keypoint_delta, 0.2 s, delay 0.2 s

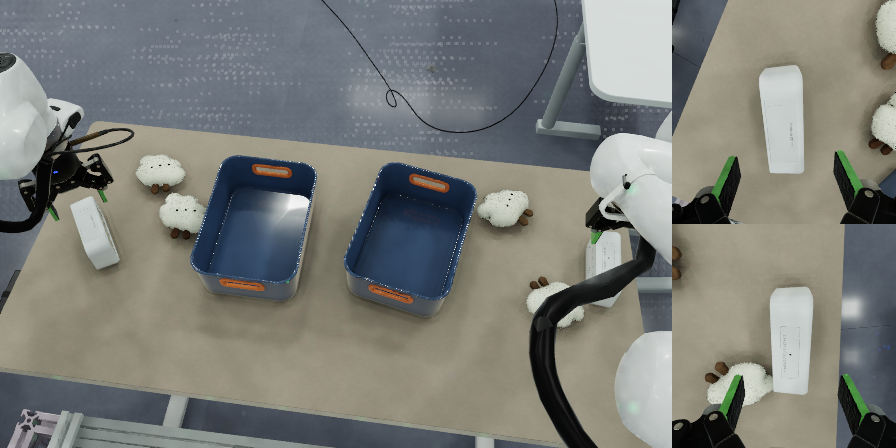R 507 937 585, 0 100 0, 97 0 -23, 87. L -475 936 664, 0 100 0, 89 0 45, 86. Camera 1064, 0 83 56, 100 0 0

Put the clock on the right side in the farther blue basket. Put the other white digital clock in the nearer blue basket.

R501560500519500496482500505 L498559498485500496517501510
